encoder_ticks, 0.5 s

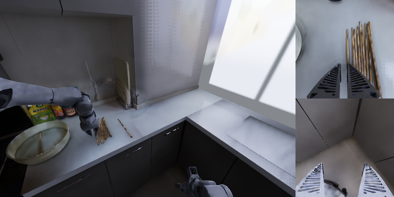R joints -67 0 -1 -101 -1 -55 1, 436 -224 -216, 49 1 -87, 2 -100 0, 118. L joints -47 49 130 -75 -155 19 44, 641 392 27, 31 18 -94, 50 -87 0, 19. Base. Camera 45 24 641, 87 -1 -49, 0 -100 1
1289,2047,2040,899,2039,1419,2055,118,1513,2601,3528,1195,285,2261,2544,19,0,0,2048

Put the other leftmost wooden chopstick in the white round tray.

1289,2047,2040,899,2039,1419,2055,118,1514,2585,3522,1206,276,2262,2551,20,0,0,2048
